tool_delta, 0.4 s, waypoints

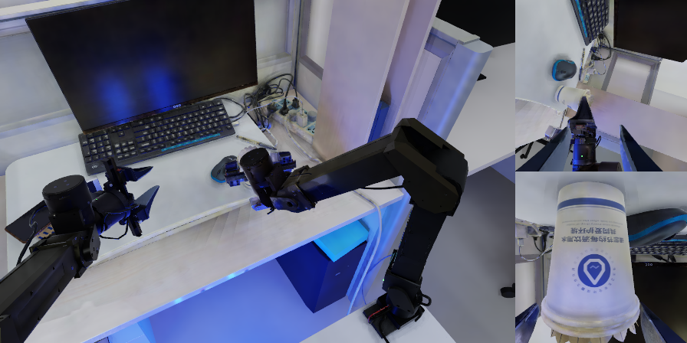R -11 593 620, -21 35 91, -97 3 -23, 87. L -221 528 488, 45 23 86, -15 -93 33, 45. Camera 688, 0 72 70, 100 0 0

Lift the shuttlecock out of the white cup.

R491501501501499501501 L500500500500500500499
